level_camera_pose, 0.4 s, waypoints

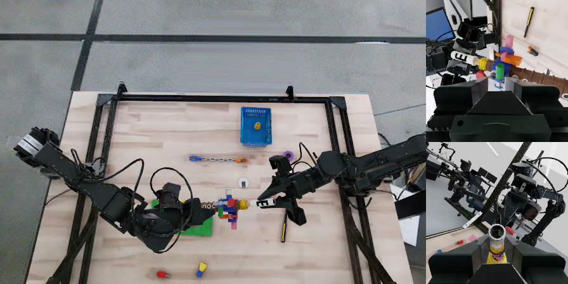R 130 766 181, -90 -4 -42, -34 -54 77, 18. L -12 773 152, 86 46 21, -47 88 2, 22. Camera 1045, 0 91 42, 100 0 0
R532691295410496458466446577018 L497693288586546521453588502022

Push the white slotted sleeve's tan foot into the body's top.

R532692295409496459467446578000 L497693288586546521453588502023
